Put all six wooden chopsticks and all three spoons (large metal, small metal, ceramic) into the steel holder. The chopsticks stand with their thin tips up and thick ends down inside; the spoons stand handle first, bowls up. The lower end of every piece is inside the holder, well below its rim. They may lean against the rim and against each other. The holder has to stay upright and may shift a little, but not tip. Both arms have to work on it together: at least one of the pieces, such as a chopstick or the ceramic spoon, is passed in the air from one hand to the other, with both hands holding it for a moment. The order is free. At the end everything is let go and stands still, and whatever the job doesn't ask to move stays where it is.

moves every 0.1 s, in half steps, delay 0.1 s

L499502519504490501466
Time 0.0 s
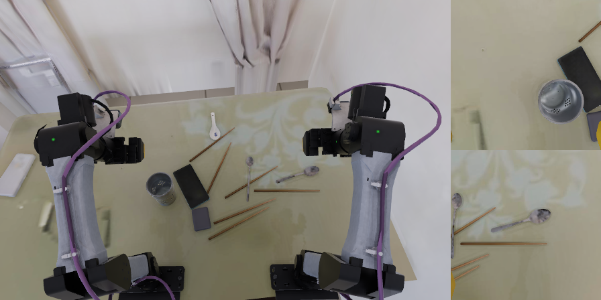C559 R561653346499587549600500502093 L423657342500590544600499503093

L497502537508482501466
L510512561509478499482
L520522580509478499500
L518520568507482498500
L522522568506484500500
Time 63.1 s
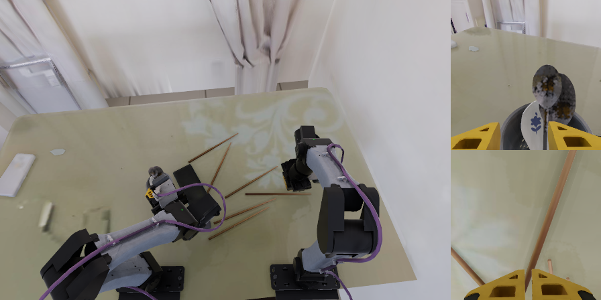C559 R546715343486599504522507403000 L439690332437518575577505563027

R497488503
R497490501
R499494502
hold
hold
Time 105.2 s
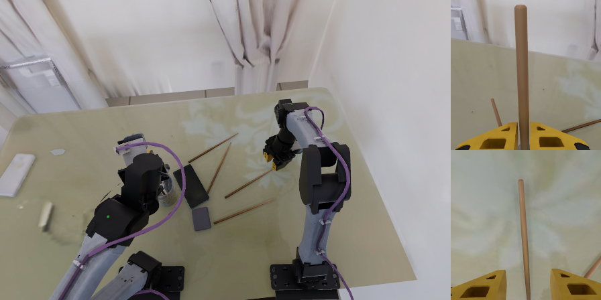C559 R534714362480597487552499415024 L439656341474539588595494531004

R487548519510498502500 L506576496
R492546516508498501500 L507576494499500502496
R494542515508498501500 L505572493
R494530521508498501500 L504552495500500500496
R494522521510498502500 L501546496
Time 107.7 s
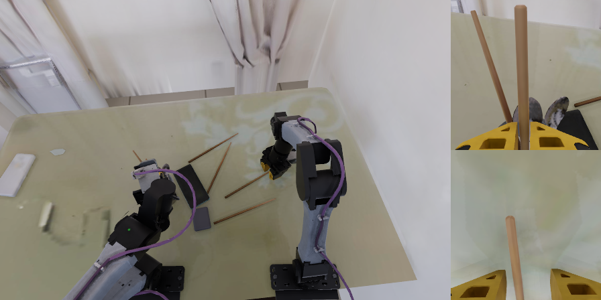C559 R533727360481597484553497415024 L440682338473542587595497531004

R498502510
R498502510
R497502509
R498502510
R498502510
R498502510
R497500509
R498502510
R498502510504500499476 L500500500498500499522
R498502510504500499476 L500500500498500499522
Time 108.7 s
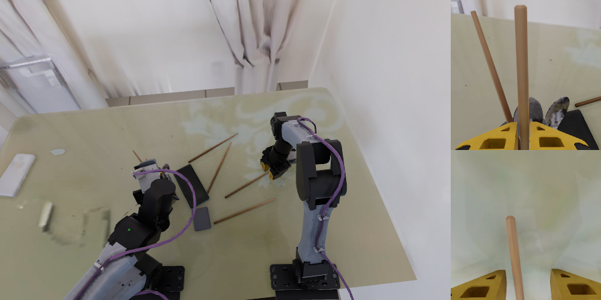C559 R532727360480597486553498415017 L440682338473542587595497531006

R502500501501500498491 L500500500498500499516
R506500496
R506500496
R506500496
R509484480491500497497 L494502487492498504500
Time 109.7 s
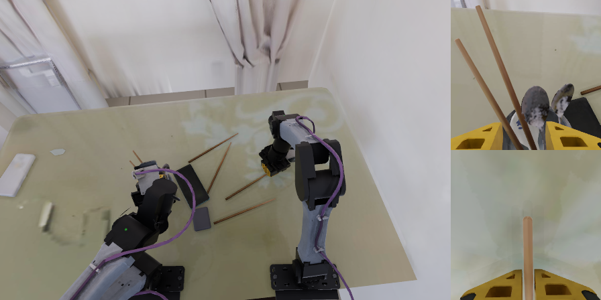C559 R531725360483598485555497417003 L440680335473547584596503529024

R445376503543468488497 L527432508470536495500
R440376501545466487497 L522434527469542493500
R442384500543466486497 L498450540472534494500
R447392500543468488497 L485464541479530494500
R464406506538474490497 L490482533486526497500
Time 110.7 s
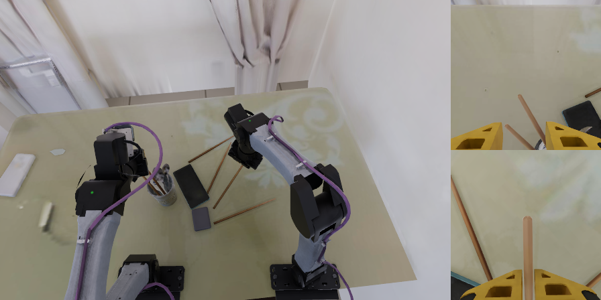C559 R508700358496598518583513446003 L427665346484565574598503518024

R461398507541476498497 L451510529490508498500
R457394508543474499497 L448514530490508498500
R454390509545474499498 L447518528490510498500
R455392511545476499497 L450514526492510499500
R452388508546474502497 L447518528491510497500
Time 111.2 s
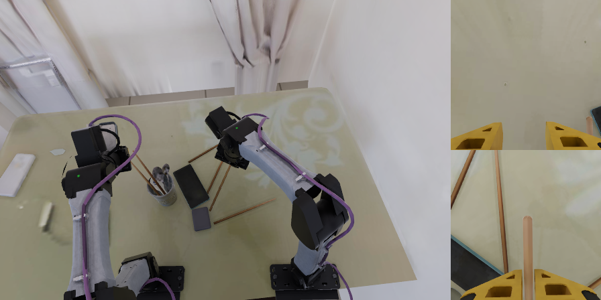C559 R498691356497595532591516463003 L413671349482573565598506521024

R452386508549474501497 L447520529491512497500
R457388508546476502497 L452518527492512497500
R452384508547476505497 L449526522491512497500
R450380507547474505497 L447528521491512497500
R455384507545478504498 L450522520493512495500
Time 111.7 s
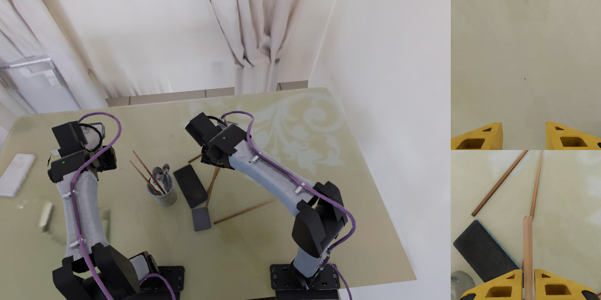C559 R488682354494588547597517482003 L400679352482580557598507521024

R450378503547476505497 L448530519491512495500
R448374502549474505497 L446532519492512493500
R456380503547478506497 L453528517492512493500
R452376502549476507498 L452534514490512492500
R449370500549476507498 L450538514490514492500
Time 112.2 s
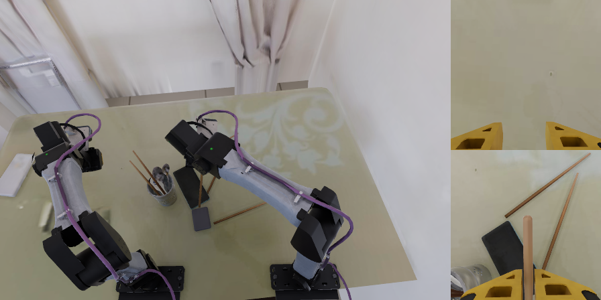C559 R476673351487579559599514502003 L388687353484586549598507519024

R453372500545478510498 L458536510491512490500
R446370497546478513498 L455544507490510488500
R444376496547478511498 L453546506488510487500
R450384497543480511497 L459538506490510488500
R443386494542480513498 L456546505490508486500
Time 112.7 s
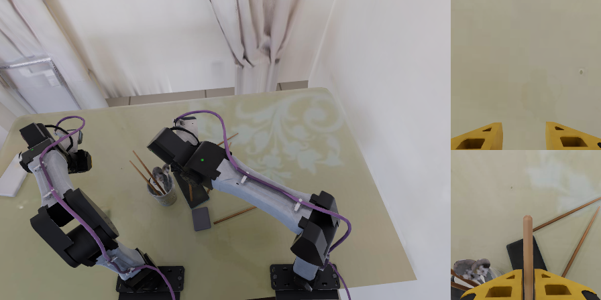C559 R465662348477568570597511521003 L375695354487590542598507517024

R438394494541482511498 L454550502489508483500
R444404495536484511498 L460544505491506484500
R436416494536484511498 L459548502491506484500
R440432495535484509497 L468546501493506485500
R439436497533486508498 L467540503495506485500
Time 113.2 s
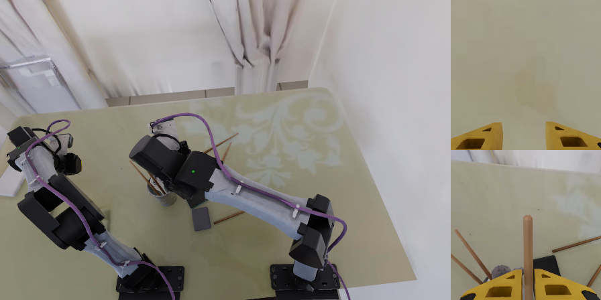C559 R454654343467556576593507536003 L364703355490593536599505516024

R444442496529488508498 L474540501495504485500
R453446500527492508498 L483534500495504485500
R461444503524494509498 L491530501497506486500
R469440504523494513497 L496526501497506486500
R475438506520496514498 L498524499497504486500
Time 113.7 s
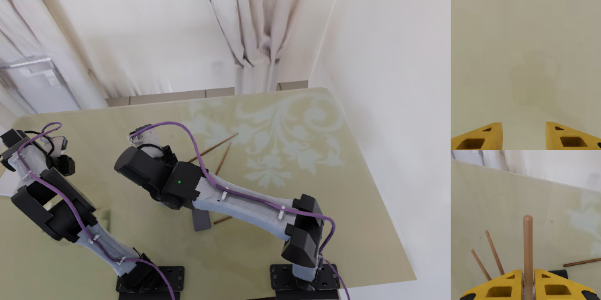C559 R444654341462550578590499544003 L356708356491594533599504515024

R479444505519498513498 L500524500497504484500
R482454502515498512498 L501524498499502485500
R480460501513498511498 L501524498499502485500
R481464499512498509498 L501524498499502485500
R487466502512500509498 L504522501498502487500
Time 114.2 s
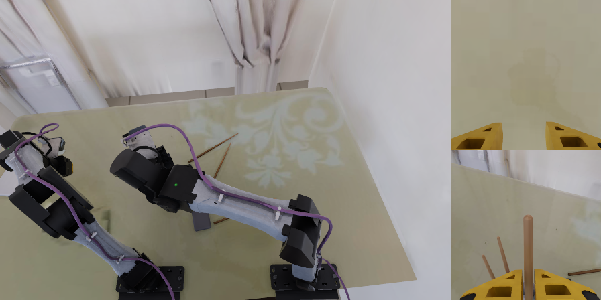C559 R441653340459547578588498547003 L354710356491594532599504515024

R490462503511500510498 L508520501498502487500
R493458506510500512498 L511516500500504487500
R495456507510502512498 L513516500500504487500
R498458506509502512498 L513516500500504487500
R498460506509502510498 L513516500501502485500
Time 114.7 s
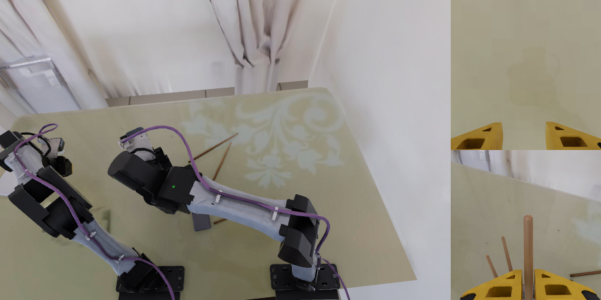C559 R440654340459546579588497548003 L353711356492594532599504515024

R498462506507500509498 L511514500500502487500
R499466504507500509498 L509508499499502491500
R499470502504500508498 L507502498
R502474501502500507498 L504498499
R503480499
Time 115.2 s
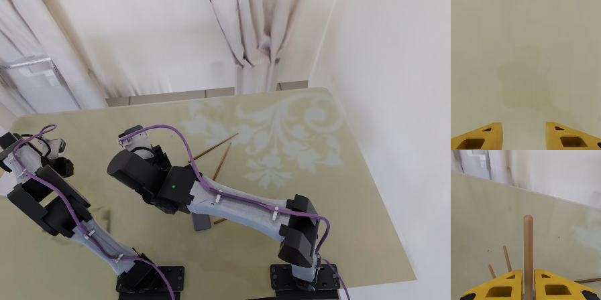C559 R439651341458542580588498547003 L354713356497595532599499514024

R504490499
R505494498
R505494498
R505496498
R505496498
R505496498
R504496499
R504498499
hold
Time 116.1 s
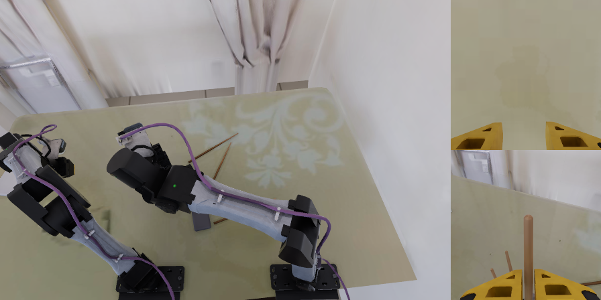C559 R439649340457541580588499547003 L354713356497595532599498514024

R501504498
R499506497
R498506499
R500508500
R491504501504500508498
R484500503506500517498
R483520505506500517498
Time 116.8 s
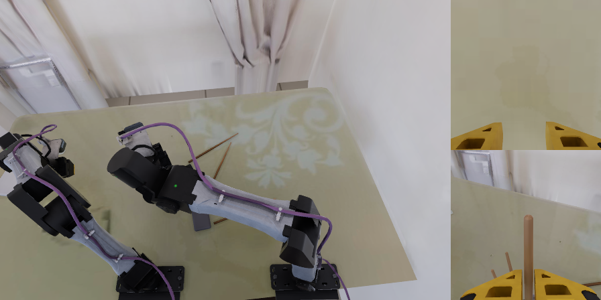C559 R439648340457540581588500547003 L354713356497595532599498514024

R484534503505500517498
R489550500505500510498
R495558496502500507498
R499564496501500503498
R500560494501500503498
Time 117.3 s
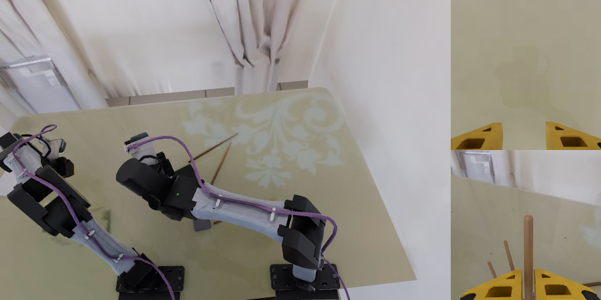C559 R439659341456539581588502547003 L354713356497595532599498514024

R498542493501500503498
R498534493
R498528493502500505498
R500534494501500503498
R500530494
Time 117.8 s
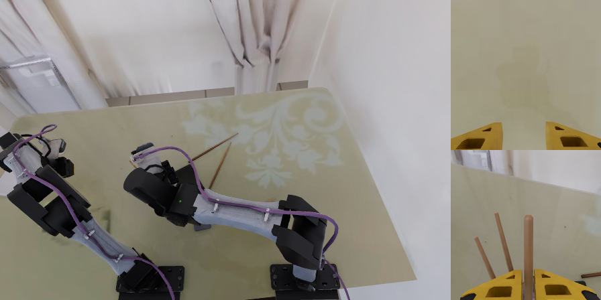C559 R440669340456540580588500548003 L354713356497595532599498514024

R498520495
R498518495501500503498
R498520495500502500498
R500522494
R500528494501500498498
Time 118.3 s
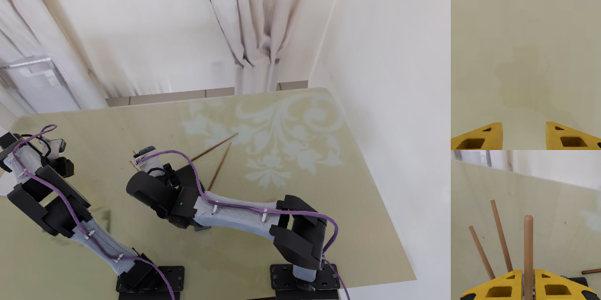C559 R441672339456541580588500548003 L354713356497595532599498514024

R502532494
R501528496
R499518497
R499514497
R499512497
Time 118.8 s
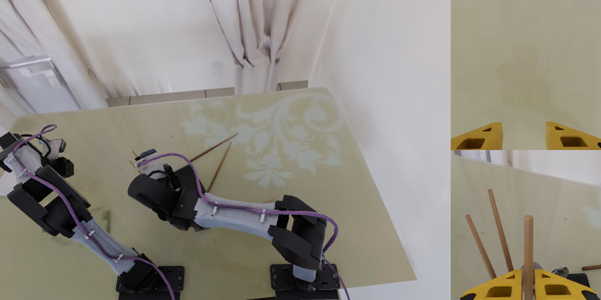C559 R441674339457541580588499548003 L354713356497595532599498514024

R499512497
R499512497
R499510497
R500506500
R501504503
R501504503
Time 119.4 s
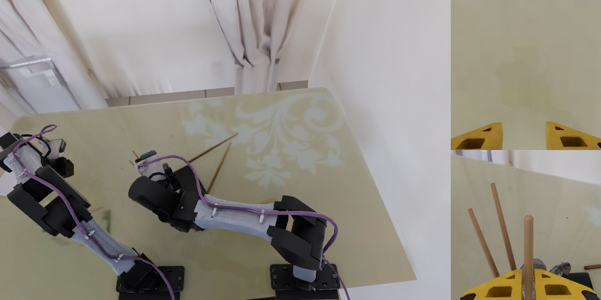C559 R441675338456541580588500548003 L354713356497595532599498514024

R501504503
R501504503
R499506502
R499504502
R500506500
R499504502
R500506500
R500506500499500497522
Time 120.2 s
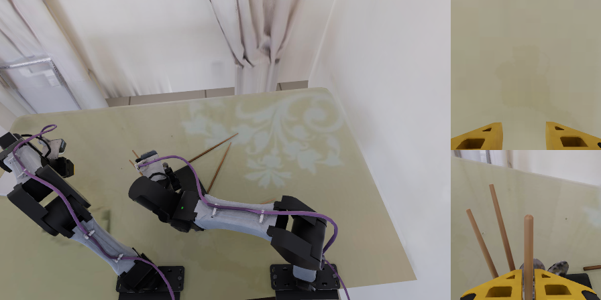C559 R441675338457540581588500548003 L354713356497595532599498514024

R500504500499500497522
R500506500499500497516
R500506500
R498504499
R498506499
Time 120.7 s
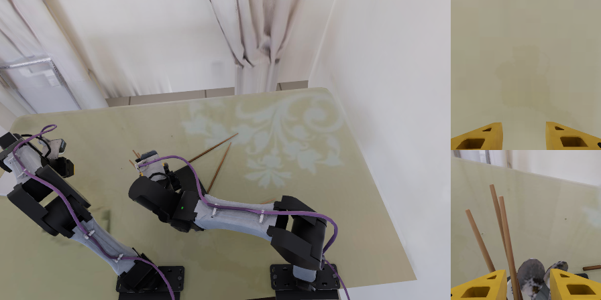C559 R441675338457540581588500547024 L354713356497595532599498514024

R515506495494502487500 L509500503501502498500
R532508488492504476500 L518500504499504497500
R545482487489508477500 L533500510497510497500
R551448489490512486500 L547498511497514497500
R566434501492520497500 L564496517495518496500
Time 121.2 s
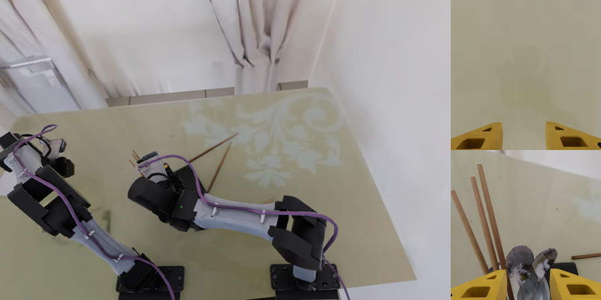C559 R444677338462547580589493546024 L355713356498595532599498513024

R584430514493526506500 L572496518495520496500
R596432522497528509500 L572494512495518496500
R603438533496530511500 L576488509495518496500
R606448541497530509500 L577482511497518497500
R605462539495528507500 L579480512496520499500
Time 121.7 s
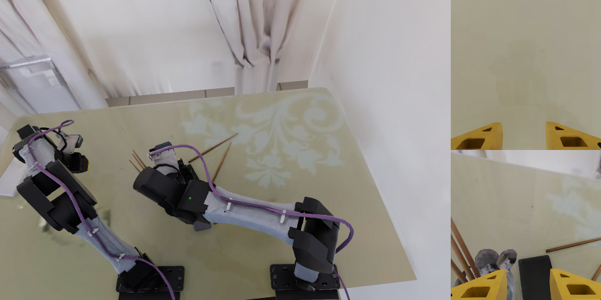C559 R455669341472549583594496534024 L366714361504596529600496502024

R605474534494526504500 L581482513496520499500
R607484533493526502500 L581486511497520497500
R606490530494524500500 L578486507497520497500
R606494530494524500500 L578486507497520497500
R607494528493524502500 L580484508497520497500
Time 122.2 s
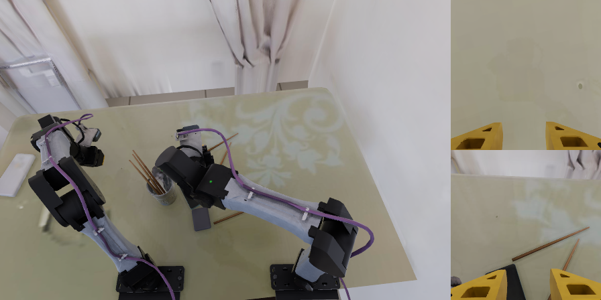C559 R472665350484550585598499518024 L380713367508596527599495489024

R605494528491524501500 L582484509497520497500
R603494527490524503500 L581486506497520497500
R600498524490522503500 L581486506497518497500
R599502521490522503500 L579486505497518497500
R598504519490520503500 L580486504497518497500
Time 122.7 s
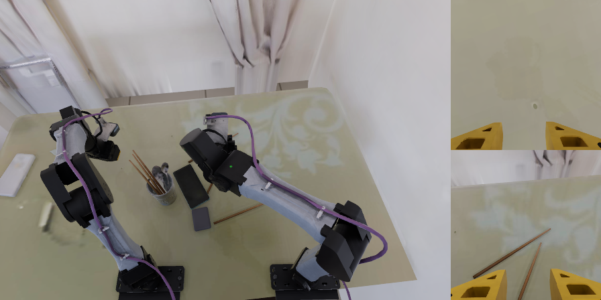C559 R490664359500551586600499500024 L393712372512596524597494476024

R596504518490520505500 L580486504497518497500
R596502518490520505500 L578484503497518497500
R566502505490512505500 L556484497499512497500
R566502505492512505500 L554482498499512497500
R570502506492512505500 L557482502499512497500
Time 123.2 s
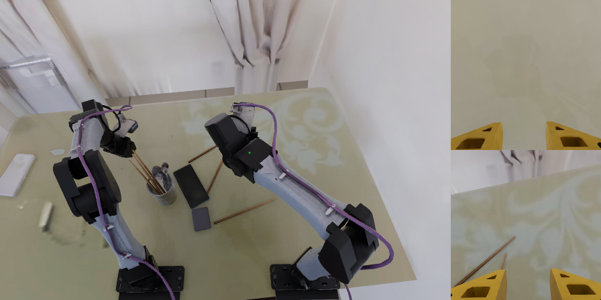C559 R506664367513553584599499485024 L406712375515597521593493464024

R588500515492518505500 L570480506499516497500
R568500506492512504500 L557480506501512498500
R564500504492510504500 L555480507503512499500
R566500505492512504500 L553480511503512499500
R582500513492516505500 L563478515503514499500
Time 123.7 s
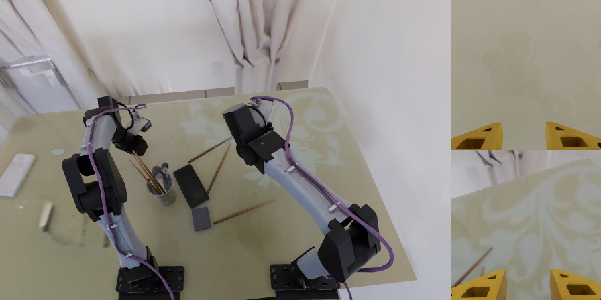C559 R519665372523555580596500473024 L417712377518597518589492456024

R566498507492512504500 L553478513503512499500
R561500507492510504500 L555484512501512498500
R562500512494510504500 L554490509501512498500
R578500520494514504500 L562494512501514498500
R562498516495512502500 L555498507499512497500
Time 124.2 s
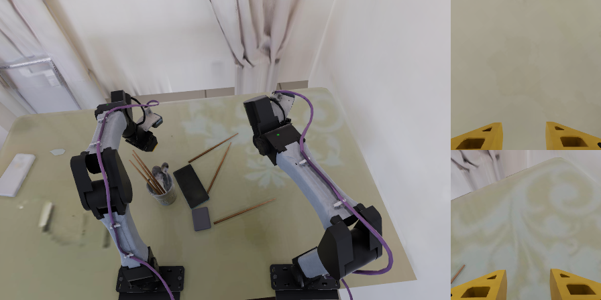C559 R535666376533557576592501460024 L427709381519596519585494447024

R554498520495510502500 L556500510499512497500
R555498524496510505500 L555502512499512497500
R573496529496514505500 L565506513499514497500
R560496522496512505500 L556512510497510497500
R556494523497510503500 L555516507497510497500
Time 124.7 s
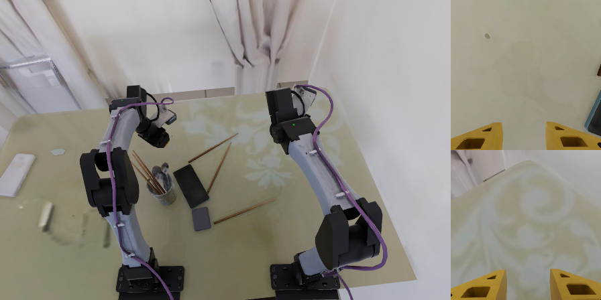C559 R550667380543558569585500448024 L438707383521596520579496438024

R558496523497512503500 L556516510499510497500
R575498528496516505500 L565512513501512496500
R561500520496512505500 L557510514503510497500
R560500518496510505500 L557512512503510497500
R561500518498510506500 L557514514505510498500
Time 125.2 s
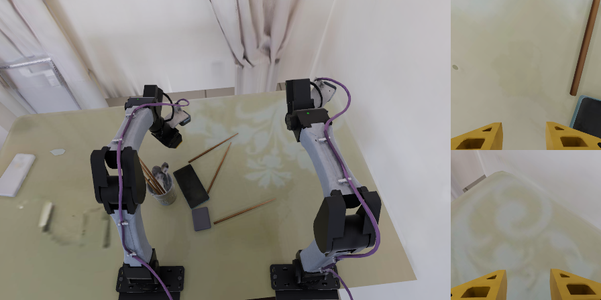C559 R564668385551559563578499437024 L448708384522596518573496431024

R576500524499516504500 L567516514505512498500
R561500518499512504500 L559516513503510497500
R559502519499510504500 L556520510503510497500
R563498521499512504500 L552520509503510497500
R576496526501514504500 L557520506505510498500
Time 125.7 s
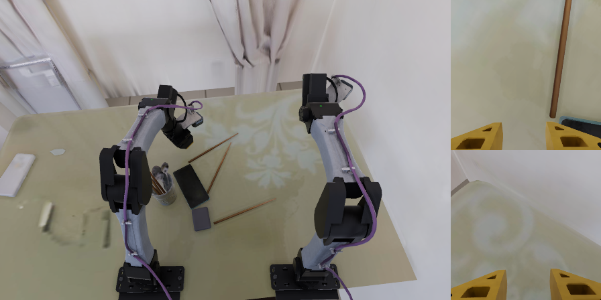C559 R577670388558560555570499429024 L458709384524595517566497425024

R561498520501512504500 L550520503503508497500
R550502514499508504500 L544524501501506496500
R540500513499506504500 L535526498499504497500
R540498513501506504500 L532528495499504497500
R539500510499506504500 L532530493
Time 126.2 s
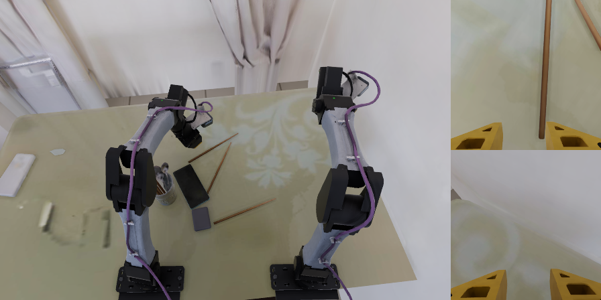C559 R589671392563560550563499422024 L466708384526595519562499421024

R531500509 L528532493496504499500
R519498507 L521528495
R516498504499500504500 L518528496
R515498506 L518528496496502499500
R519498507499500504500 L519530494
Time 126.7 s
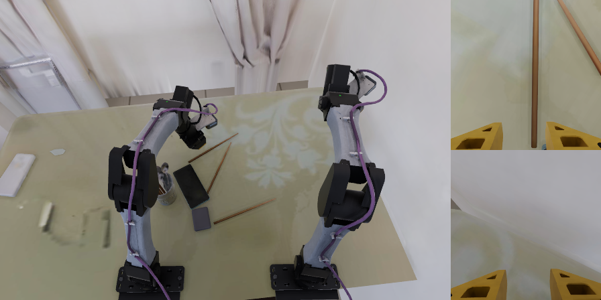C559 R594671393565560547559499420024 L470709384526595519559499420024

R521500506499502504500 L522530493
R521500506 L522530493496502499500
R513500505 L517530494
R508498503 L513530494
R504498501 L508530495
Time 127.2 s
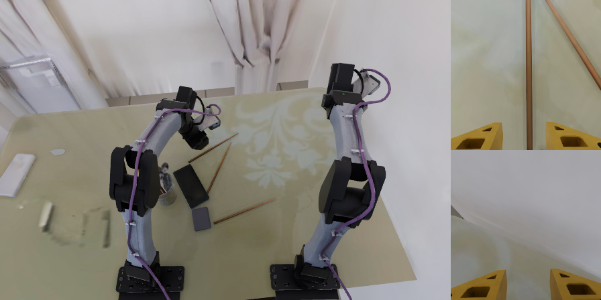C559 R598672394566560546558499418024 L472709383527594519558500418024

R503496503 L508530495
R503496503 L507530494
R503496503 L508530495
L508526495
R501504498 L507516498
R499506497 L504504501
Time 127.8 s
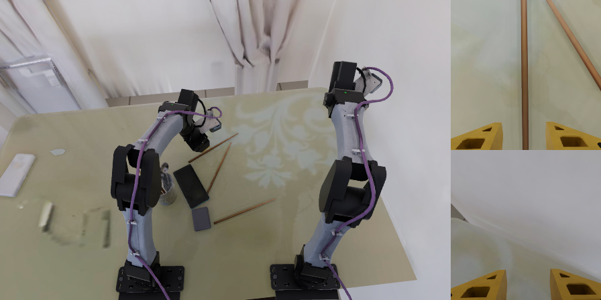C559 R598671394565560547558500419024 L473713382527595517558498419024

R499506497
hold
hold
hold
L504506512505502498500
L507516526512502496500
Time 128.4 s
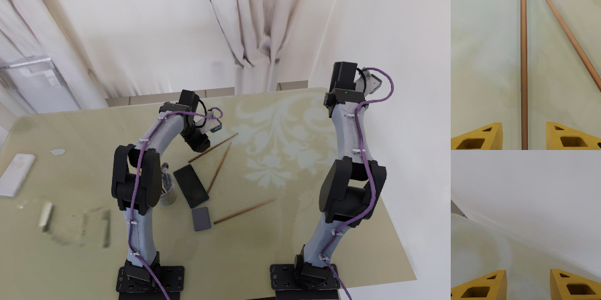C559 R598672394564561546559500419024 L473713383527595517558498419024

L507536522510502497500
L505554510
L502544505
L502538501501502498500
L503528503
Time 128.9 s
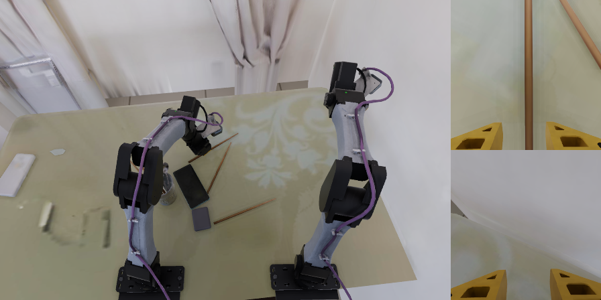C559 R598672394564561546559500419024 L473721384527594519558500419024

L502528501500502500500
L501526498
L501524498
L501522496
L501518496
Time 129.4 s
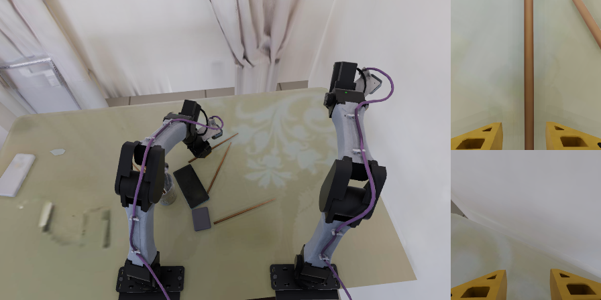C559 R598672394564561546559500419024 L473725384527594519558500419024

L501516496498502499500
L501516496
L500516494496502501500
L499516491
L499512491
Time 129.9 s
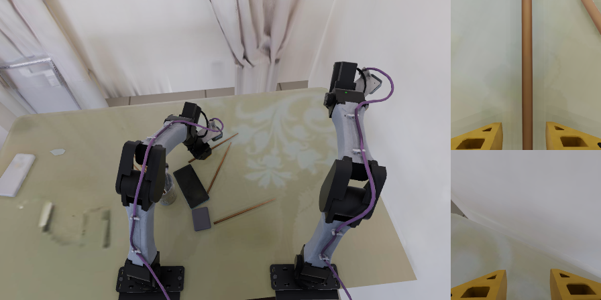C559 R598672394564561546559500419024 L473728383527594518558499419024

L501508492
L500506494
L499506496
L499506496
L499506496
L501506496
L502506494
L499506496
L499506496
L500506494
L500506494
L500506494
L500506494497500501475
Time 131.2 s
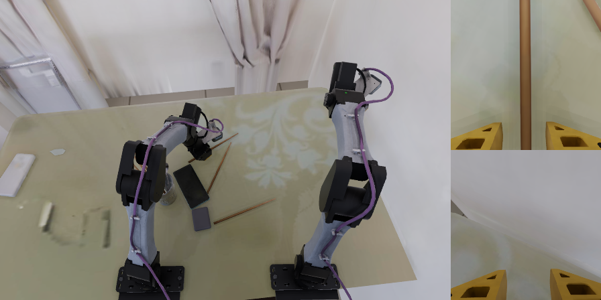C559 R598672394564561546559500419024 L473728383527594518558499419024

L498506493497500501475
L499504491496500501491
L497506490496500501495
L496504492496500501495
L497506490496500501495
R481502499500496506512 L494500481490500503495
